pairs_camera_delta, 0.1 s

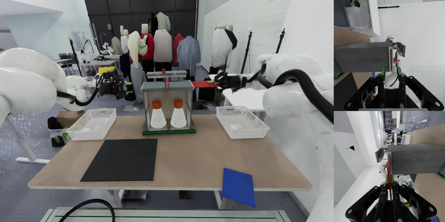R 248 -161 821, -100 6 -5, 3 88 48, 5. L -213 -136 817, 100 -4 0, -3 -88 -47, 36. Camera 547, -4 -88 -47

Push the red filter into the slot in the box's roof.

R: position x=-3 y=+1 z=-1 rotation rx=+0.0 ry=+0.7 rz=+0.3 grip=-5 | L: position x=+7 y=-1 z=+1 rotation rx=-0.1 ry=-0.2 rz=-0.3 grip=+1
